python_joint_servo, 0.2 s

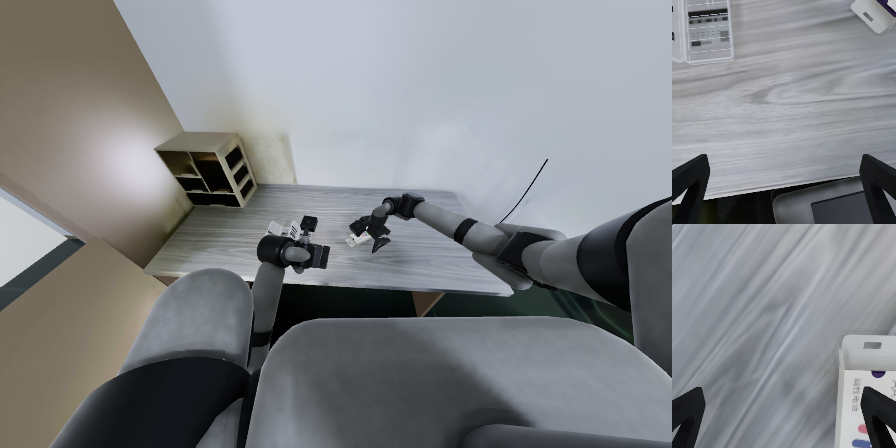R joints -33 26 -43 -80 -29 -4 -79, 517 -57 69, -17 28 -94, 85 53 0, 89. L joints 22 21 -5 -149 28 86 18, 426 142 123, 55 -13 -82, -22 -97 0, 89. Torso joints 600. Base. Camera 65 58 637, 70 0 -72, -1 -100 -1
right.servo_j([-0.582, 0.447, -0.751, -1.395, -0.501, -0.065, -1.386])
right.gripper.move(0.089)
left.servo_j([0.386, 0.358, -0.095, -2.609, 0.494, 1.496, 0.315])
left.gripper.move(0.089)
torso.move(0.600)
base.move(0.000, 0.000, 0.000)

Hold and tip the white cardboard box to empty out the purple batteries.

left.gripper.move(0.090)
base.move(0.009, -0.004, 0.000)
